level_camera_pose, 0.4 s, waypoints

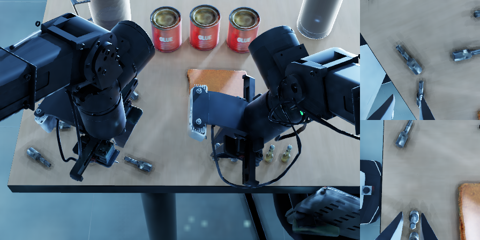R 57 655 349, -53 85 5, 8 -1 100, 19. L -102 643 335, 0 100 -1, 42 1 91, 28. Camera 698, 0 86 52, 100 0 0
R514664337447585505508499600019 L475661334500600499542501591028

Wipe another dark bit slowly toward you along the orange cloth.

R515655338444583504507500600020
